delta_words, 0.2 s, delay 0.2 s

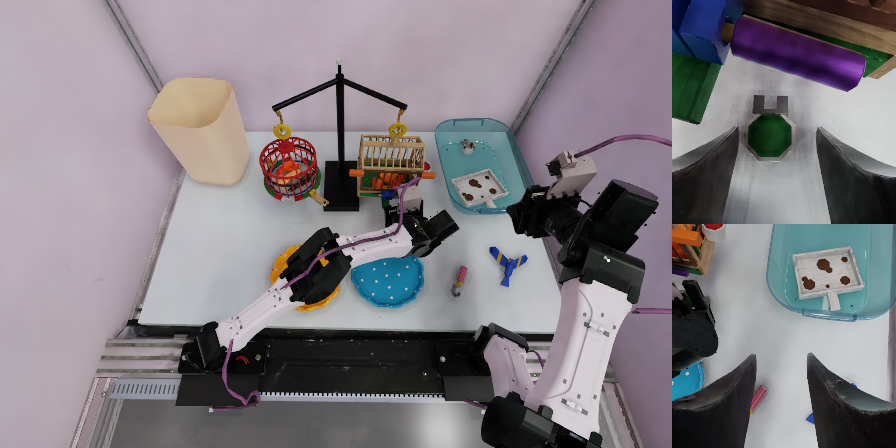R 361 564 372, -13 42 90, 99 -1 15, 35. L 154 815 507, -18 42 89, 98 -3 21, 55. Camera 849, -2 86 51, 100 3 0

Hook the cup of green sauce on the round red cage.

R right 0 open 1 L left 6 down 9 away 3 tipnear 1 tipleft 1 open 1
